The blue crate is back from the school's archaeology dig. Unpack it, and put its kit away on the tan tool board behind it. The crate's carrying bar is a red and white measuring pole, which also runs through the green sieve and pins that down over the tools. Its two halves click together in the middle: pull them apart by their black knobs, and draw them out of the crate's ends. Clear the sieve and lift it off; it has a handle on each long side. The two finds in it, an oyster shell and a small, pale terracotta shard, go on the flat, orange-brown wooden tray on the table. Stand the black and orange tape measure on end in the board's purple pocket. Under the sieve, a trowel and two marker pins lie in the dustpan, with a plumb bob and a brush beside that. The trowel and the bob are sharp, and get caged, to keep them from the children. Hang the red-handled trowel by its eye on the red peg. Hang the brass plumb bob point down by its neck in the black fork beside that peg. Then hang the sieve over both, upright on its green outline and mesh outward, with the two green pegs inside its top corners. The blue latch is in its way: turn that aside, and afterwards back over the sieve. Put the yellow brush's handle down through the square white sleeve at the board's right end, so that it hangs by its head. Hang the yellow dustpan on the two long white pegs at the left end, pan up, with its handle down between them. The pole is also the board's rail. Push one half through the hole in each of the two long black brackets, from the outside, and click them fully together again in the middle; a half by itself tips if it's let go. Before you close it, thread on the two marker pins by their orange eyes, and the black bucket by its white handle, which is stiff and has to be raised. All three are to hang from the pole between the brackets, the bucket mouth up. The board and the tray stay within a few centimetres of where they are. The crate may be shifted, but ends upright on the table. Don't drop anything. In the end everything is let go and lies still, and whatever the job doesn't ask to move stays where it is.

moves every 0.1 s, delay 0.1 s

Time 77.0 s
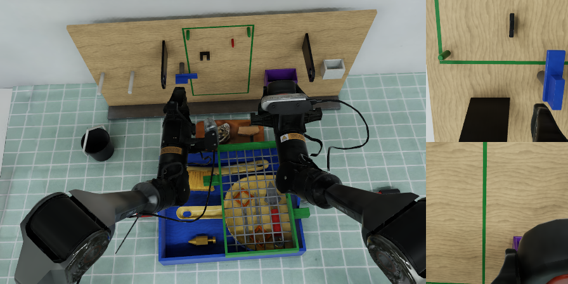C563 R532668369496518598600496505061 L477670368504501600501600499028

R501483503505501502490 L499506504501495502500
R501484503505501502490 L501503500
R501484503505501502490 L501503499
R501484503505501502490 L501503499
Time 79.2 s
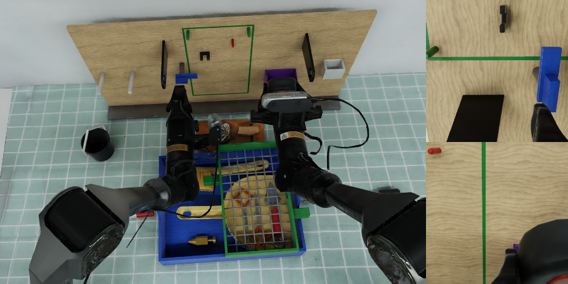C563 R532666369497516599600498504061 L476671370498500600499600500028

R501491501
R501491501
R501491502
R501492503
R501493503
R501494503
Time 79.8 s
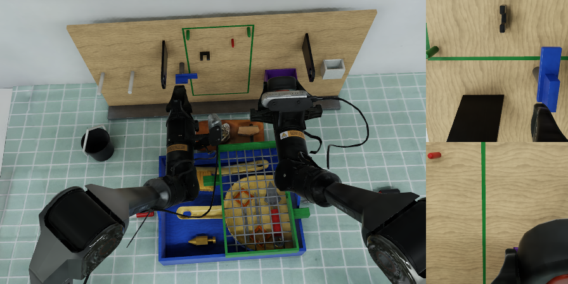C563 R532665370497515599600498503061 L476671370498500600499600500028

R501495502
R501496501
R501497501
R501497501
R501497501
R501497501
R501497501
R501498501
R501498500
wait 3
R500499507502500500490
R500499513504500500490
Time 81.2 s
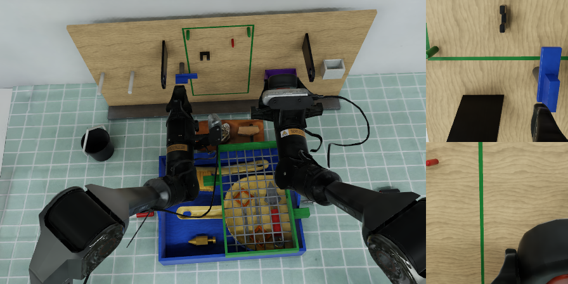C563 R532664371497514599600498503061 L476671370498500600499600500028

R499500518506500500490
R498501520506499500490
R497502520506499501490
R497501520506499501490
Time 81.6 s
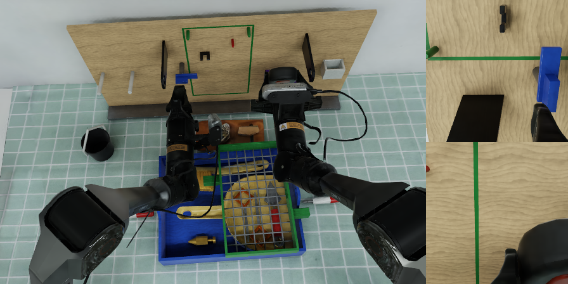C563 R533664376498508600600497502061 L476671370498500600499600500028

R498501513505499501490
R498500507503499500490
R500502505500500500490
R500505506498500501490
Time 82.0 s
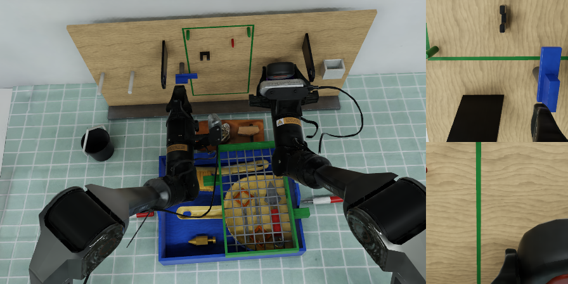C563 R532665380497504600600497503061 L476671370498500600499600500028

R501508507493500501490
R502511508489500501490
R504514509485500500490
R505513508483500500490
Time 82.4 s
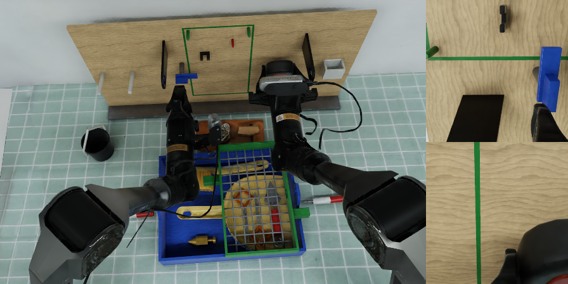C563 R532667382498510599600498503061 L476671370498500600499600500028

R504511507482500500490
R503509506482500500490
R502509505483500500490
R501511504484499501490
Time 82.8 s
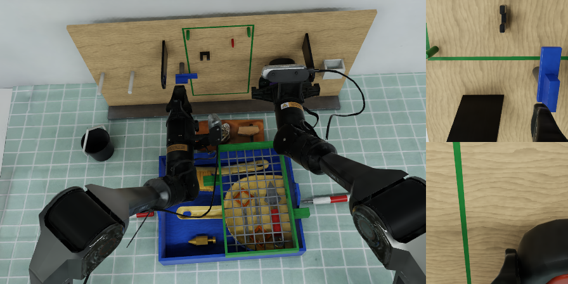C563 R534671385499526596600497501061 L476671370498500600499600500028

R500511503485499501490
R499512503486498501490
R498512502486498501490
R497514502486498501490
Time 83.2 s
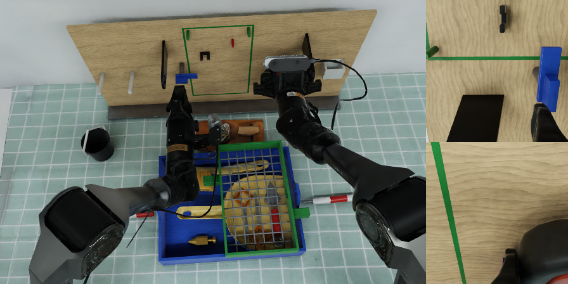C563 R535674386501543591600497501061 L476671370498500600499600500028

R496511502490498501490
R495507501494498501490
R494504500498497502490
R495503499499497502490
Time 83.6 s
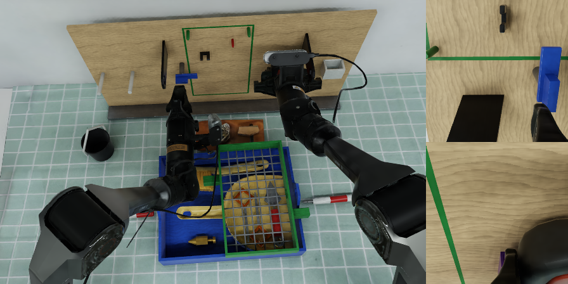C563 R536677387502550586600496500061 L476671370498500600499600500028

R495503499499497502490
R495504499499497502490
R495504499499497501490
R494504499498497501490
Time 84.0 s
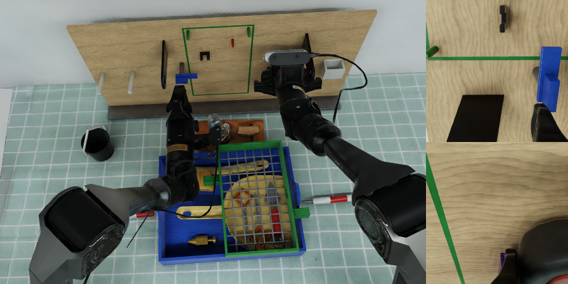C563 R536677387501550587600497500061 L476671370498500600499600500028

R494504499498497501490
R494504499498497501490
R494503499499498502490
R495502499499498502490
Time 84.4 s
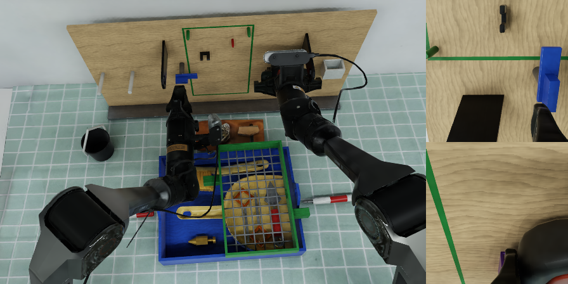C563 R536677387501551586600496501061 L476671370498500600499600500028

R495503499499498502490
R495503499499497502490
R495503499499498502490
R495503499499498502490
R494503499499497501490
R495503499499497501490
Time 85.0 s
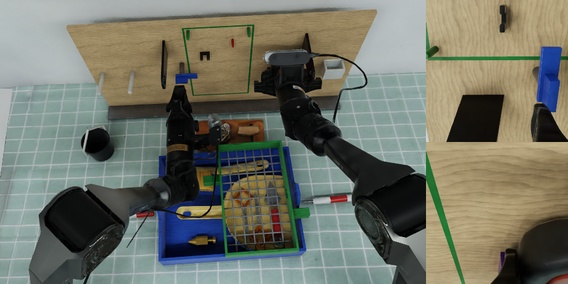C563 R536677387501550586600497501061 L476671370498500600499600500028

R495503499499497501490
R494503499499497501490
R495503499499497502490
R495503499499498502490
R494503499499498502490
R495503499499497501490
R495503499499497501490
R494503499499497501516 L500499508
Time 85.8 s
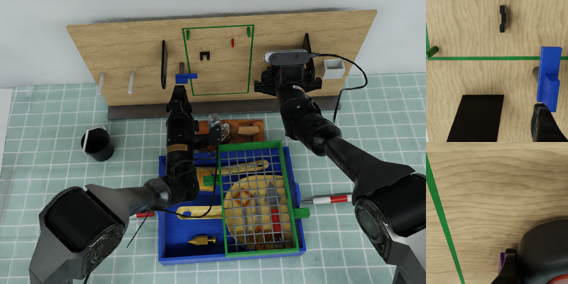C563 R536677387501550586600497500061 L476671370498500600499600500028

R494503499499497501516 L500498515
R495503499499498501513 L501497521
R494503498499498502500 L500497525500501499500
R496504488 L501498518
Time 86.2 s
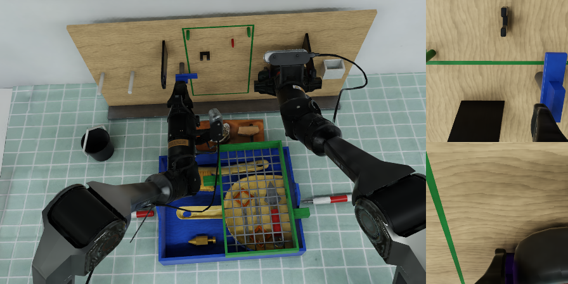C563 R536677387501550586600497501075 L477671374497500600500600500028

R498506478499499501500 L502498510
R499507469 L502499505500502500481
R499507465500499500500 L503498503500502500481
R497507454 L503498503500502484491
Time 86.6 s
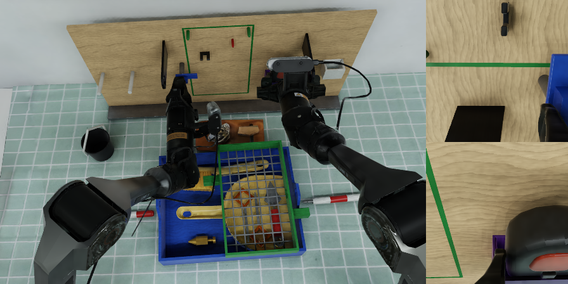C563 R538676382502549587600497499075 L476671377497500600500600500014

R497507444 L502499503500502468500
R496506458 L502500502501503456500
R494506476498498501500 L502500502501503451500
R494507490497498501500 L501499502501503449500
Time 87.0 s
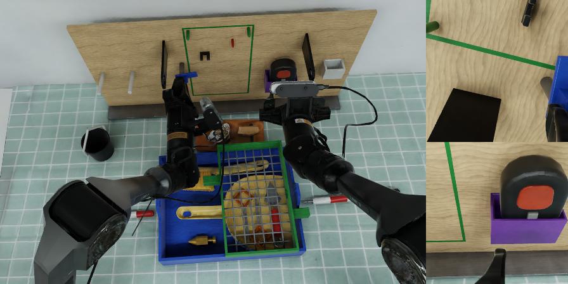C563 R538676369503548588600497499075 L476671377498499600525597501009

R496508494497498500500 L501499502501502449500
R496509494497498500500 L501499502501502449500
R495509494497498500500 L501499502501502449500
R495509494497498500500 L501499502501502448500
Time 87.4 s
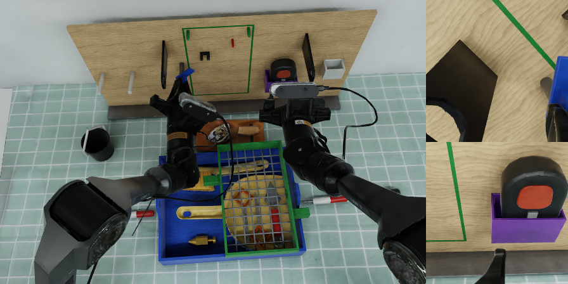C563 R538675368503548588600497499075 L477672377498499600572570502009

R495509494497498501500 L501498502501502448500
R495509494497498501500 L500498502501502448500
R495510494497498501500 L500498502501502449500
R495510494497498500500 L500498502501501465500
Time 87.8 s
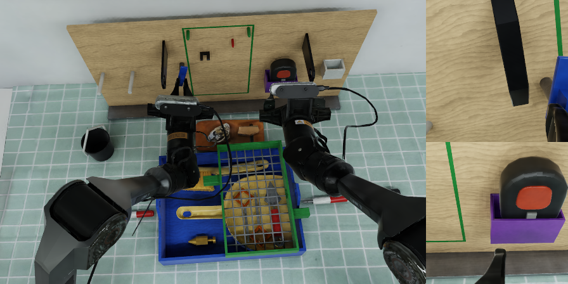C563 R538675368503547588600496498075 L477672377498499600598521503009

R495509494497498500500 L500498502500500481500
R495510494497498500500 L499498502500500493500
R494510494496498501500 L500498502500500496500
R495510494496498501500 L500498502
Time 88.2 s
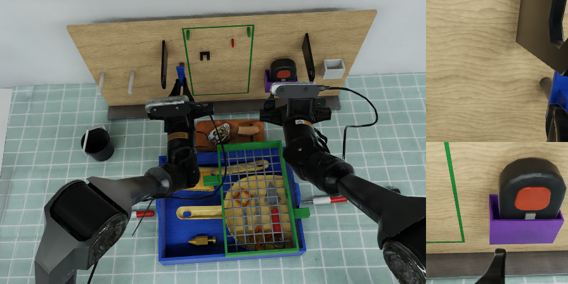C563 R538675368504547588600496498075 L477672377497499600600492502009

R495510494496498501500 L499498502
R494509494497497501500 L500498502
R493509494497497501500 L500498502
R493509494497497501500 L500498502
R493510494497497501500 L500498502
R493510494497497501500 L500498502
R493510494497497501500 L500498502
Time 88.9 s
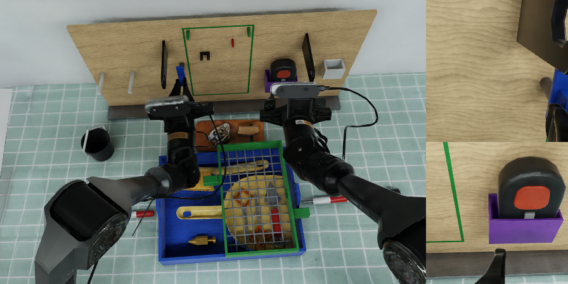C563 R538675368504547588600496498075 L477672377497499600600491503009

R494510494496497500500 L500498502
R494510494496497500500 L499498501
R494510494496497500500
R494510494497497501500
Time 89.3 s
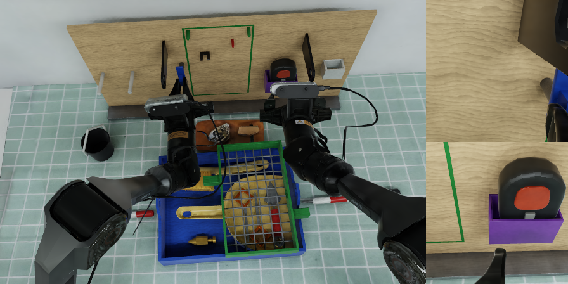C563 R538675368504547588600496498075 L477672377497499600599490503009

R493510494497497501500
R493510494496498501500
R494510494496498501500
R494510494496498501500
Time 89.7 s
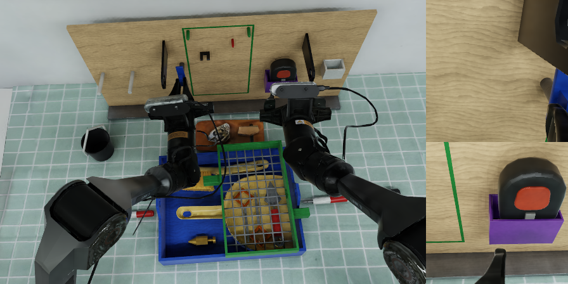C563 R539675368504547588600496498075 L477672377497499600599489503009

R494509494497497501500
R493509494497497501500
R493509494497497501500
R493509494497497501500
R493509494497497501500
R491509492496494500460
R489508490495491500460
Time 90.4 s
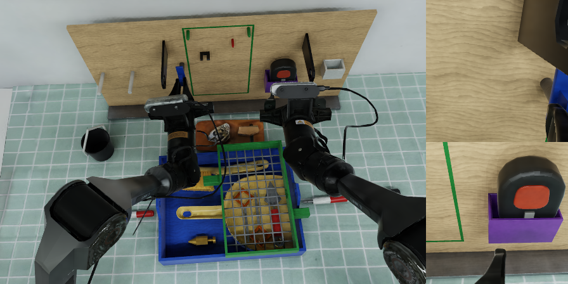C563 R539675368504548588600496498068 L477672377497499600599489503009

R481507481492482497473
R476507473490474495492
R472507464489467493500 L501500500500500501516
R472508457488464492500 L501500500500500501516
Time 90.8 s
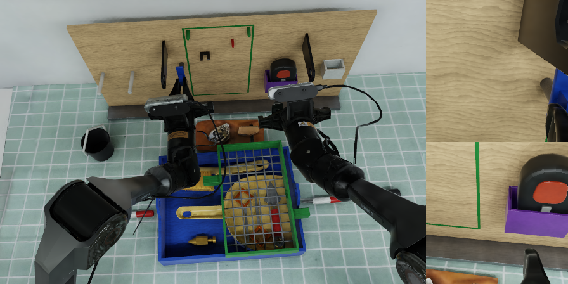C563 R535673364491551586599494514035 L477672377497499600599489503013

R473509450488463491500 L500499500500500501509
R475510445488462491500
R479512439488462490500 L501501483
R482513434488462490500 L503502465499501500500
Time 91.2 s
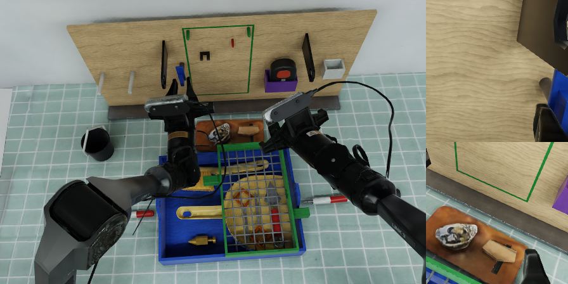C563 R528671351466559573586488550035 L478672377497500600599489502025

R486515428488462490500 L525506462492512502505
R490516425488463490500 L546508468485522502505
R494516421488463490500 L561512469479531506500
R498516418488463490500 L569516464476536510500
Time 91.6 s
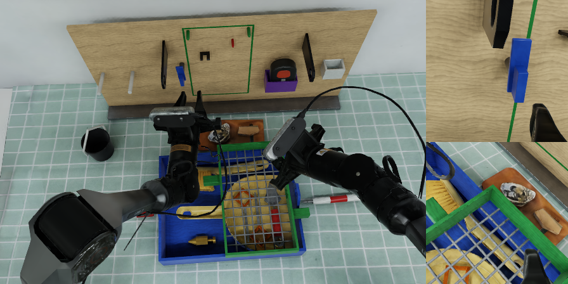C563 R524672331449569552559485579035 L486672367512509599599489489030

R503516414487463491500 L564518452476538515500
R507516412486464492500 L556518444477538519500
R511515411485465492500 L542516437479537522500
R513514411484466492500 L531515432481536524500
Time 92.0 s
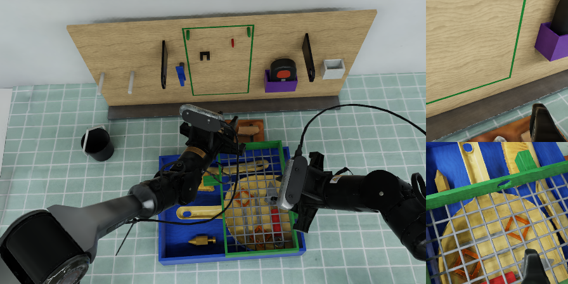C563 R526674309442577526525486596035 L506677352546539580588493452030

R512512429486474494500 L514515429482534526500
R510510446488481496500 L502514427483533528500
R506508466490489498500 L485514429485531531500
R502507477492494499500 L474514431485529532500
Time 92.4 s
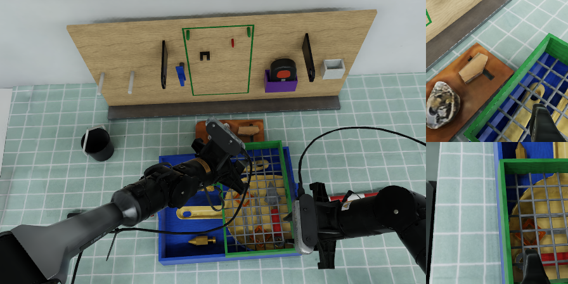C563 R530675291443582505499493600035 L510680329556568547564501423030

R501506482492496500500 L467517435485528534500
R500506484493497500500 L466519438485528536500
R500506484493497500500 L465520443486528539500
R500506484493497500500 L463519448486527540500
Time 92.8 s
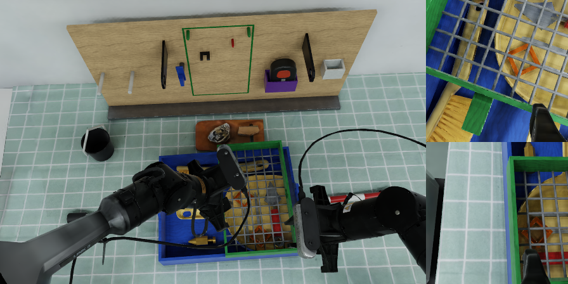C563 R530675290443582504497494600035 L501684310540589521540504408030

R500506484493497500500 L464518459488523537500
R500506484493497500500 L466518468489519534500
R500506484493497500500 L478522481493512522500
R500506484493497500500 L489527490496507512500
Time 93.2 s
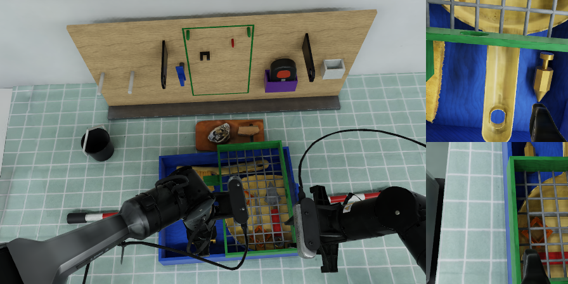C563 R530675289443582503497494600035 L488688295502600501512501401030

R500505487494498500500 L498521496498504505500
R499502492496499500500 L500515496498503502500
R499501496 L501510496
R499500498 L500508496
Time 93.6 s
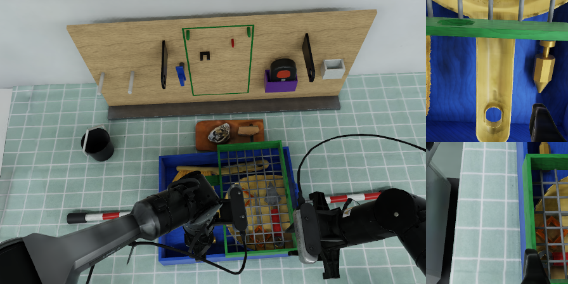C563 R530677286444583498495499600035 L486692295495600500509501400030

L500507496
L500507496
L501507496
L501507496
L501507496
L500507496
L500507496
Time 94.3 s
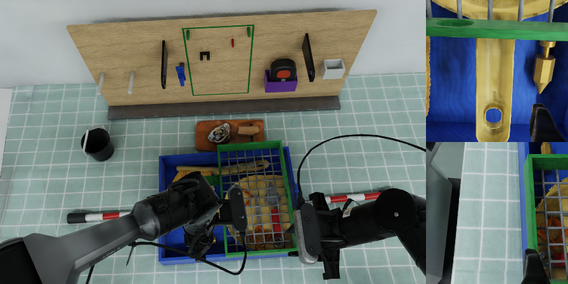C563 R530676286444582498495499600035 L486692295496600500509501400030

L500506497
L501505497
L501505497
L501505497
L501505497
L501505497
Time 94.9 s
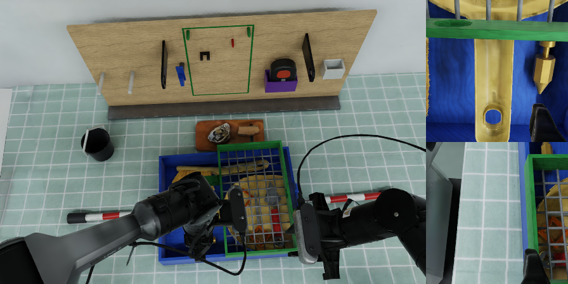C563 R530676286444582498495499600035 L486693294495600500508500400030

L500504498
L500502498
hold
hold
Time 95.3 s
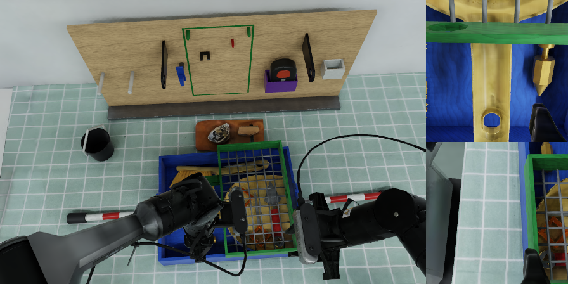C563 R530676286444582498495499600035 L486694294495600499507500400030

hold
L500514499
L500528499
L501538499500501500500
L501541500
L502527501
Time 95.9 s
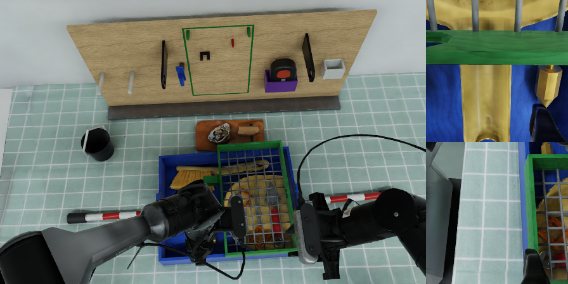C563 R530676286444582498495499600035 L486703293494600499506499400030

L502513502
L501503502
hold
hold
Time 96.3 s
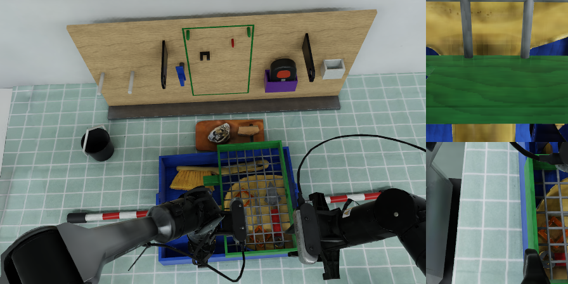C563 R530677286444582498495500600035 L487708294495600499506499400030

hold
L498505501
L499510500
L499514501
L500515501
L500510502
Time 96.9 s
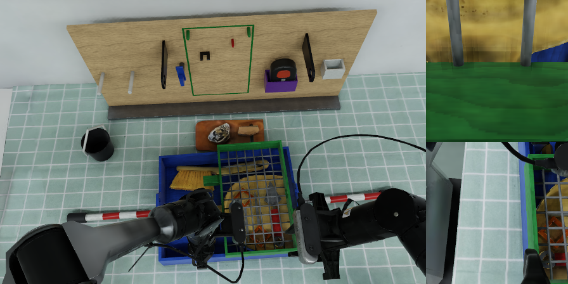C563 R530677286444582498495500600035 L486711293494600498506499400030

L500505502
L500502502
L500501502
L500501502
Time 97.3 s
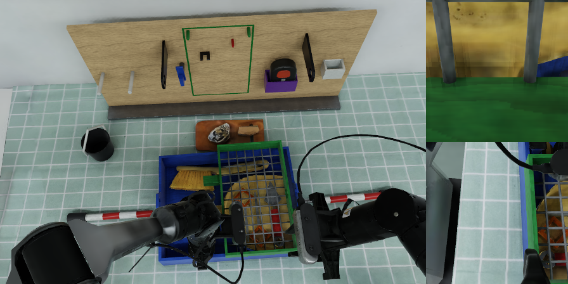C563 R530677286444582498495500600035 L486713293495600499505499400030

L500501502
L500500502
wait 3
L500500501500500500470
L500500501500500500470
L500500501500500500482
L500500501500500500482
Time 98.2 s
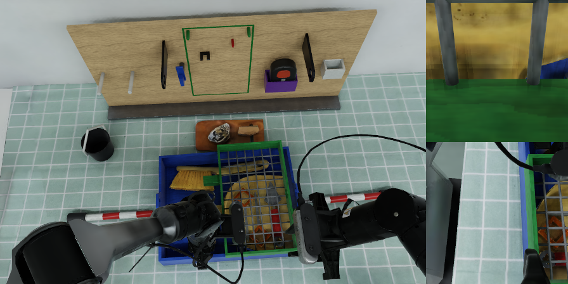C563 R530677286444582498495500600035 L486713293495600499505499400019

L500500501500500500482
L500481501
L500462500501500499490
L501445500
L502436500
L507439502501499495490
L511443503501498493490
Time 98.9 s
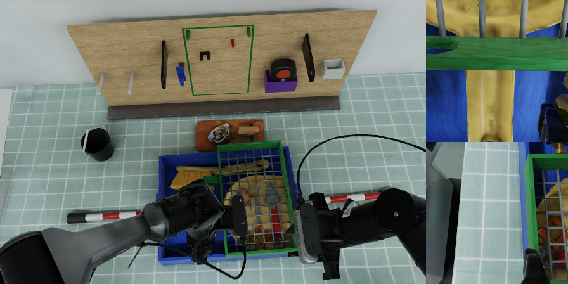C563 R530677286444582498495500600035 L487698295495600500506501400019

L526454514504494484490
L539462524505491477490
L547464533507487471490
L551462540508486468490
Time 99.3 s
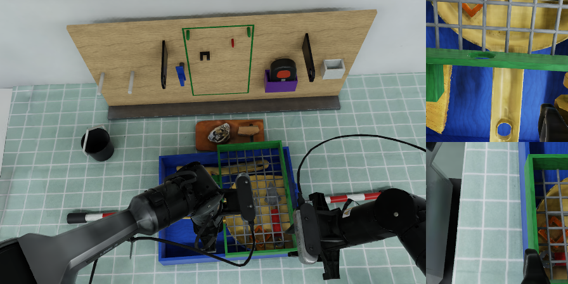C563 R530677286444582498495500600035 L493687298506600503511503401019

L548456544509485468490
L545452546509484468490
L540447549510484468490
L536444550510483468490
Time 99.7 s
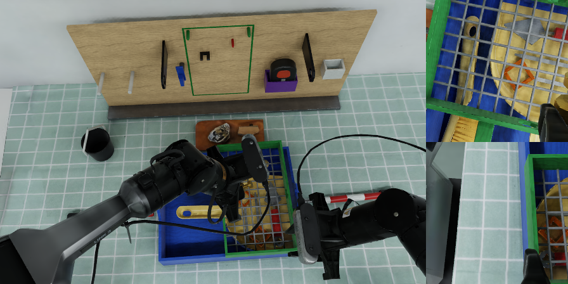C563 R530677286444582498495500600035 L509675314538591518529507405019

L530439552510483468490
L525435553511483468490
L518432554511482468490
L513431553512482468490
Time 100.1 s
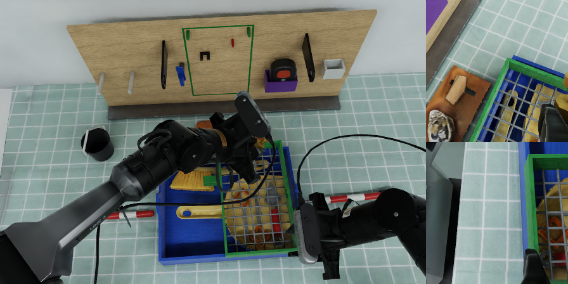C563 R530677286444582498495500600035 L518660331559572536548505412019

L508435551512482469490
L505440550512482470490
L502450547511482472490
L500458546511482473490
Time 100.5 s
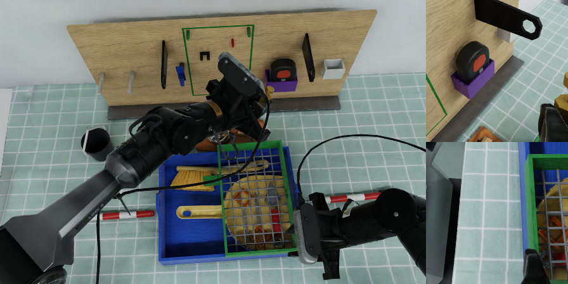C563 R530677286444582498495500600035 L521645347568548556564499423019

L496472543511481475490
L493482542511479477490
L486499538511476482490
L480514536510474486490
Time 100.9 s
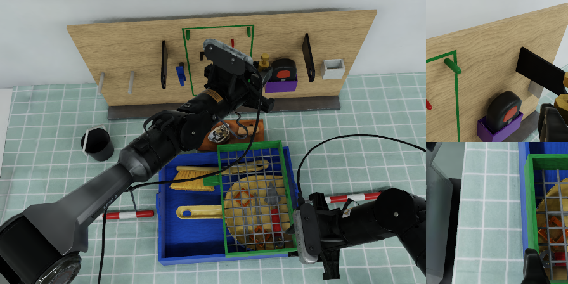C563 R530677286444582498495500600035 L521640360564528571576490436019

L470527529510471492490
L464534523509469495490
L454537514510467501490
L446538508510465504490
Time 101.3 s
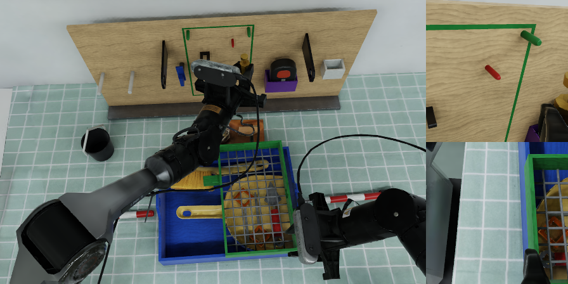C563 R530677286444582498495500600035 L511654371538515591592488464019

L444532503509467507490
L446526500509470509490
L464510509507480506490
L481497518505489503490
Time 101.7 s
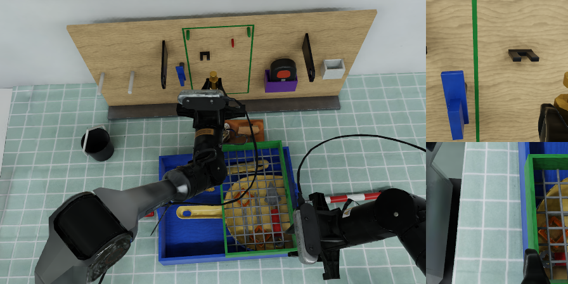C563 R530677286444582498495500600035 L496667373507510599600498493019

L493490515503496500490
L497486509503498499490
L498488504502499498490
L499489502
